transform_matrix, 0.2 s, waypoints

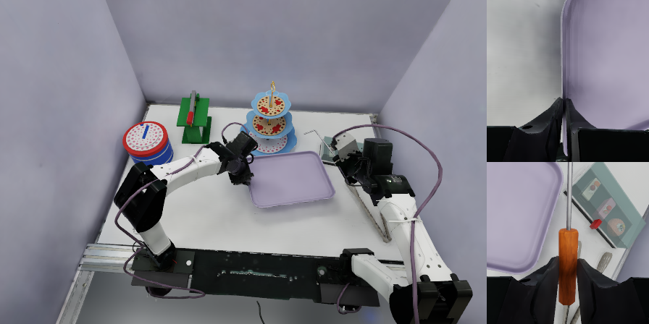R 290 -280 215, 76 17 -63, 49 -79 38, 19. L 275 42 115, 38 -24 -89, 24 -91 35, 4. Camera -194 35 921, 56 3 -83, 6 -100 1
right matrix: 0.435 0.487 0.757 0.290 0.592 -0.788 0.167 -0.280 0.678 0.376 -0.631 0.215; gripper: 0.019
left matrix: 0.893 0.235 0.385 0.275 0.343 -0.908 -0.240 0.042 0.293 0.346 -0.891 0.115; gripper: 0.004

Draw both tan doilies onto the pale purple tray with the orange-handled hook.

right matrix: 0.152 0.509 0.847 0.341 0.715 -0.648 0.261 -0.273 0.682 0.566 -0.462 0.276; gripper: 0.000
left matrix: 0.868 0.268 0.419 0.293 0.397 -0.880 -0.260 0.002 0.299 0.392 -0.870 0.156; gripper: 0.000
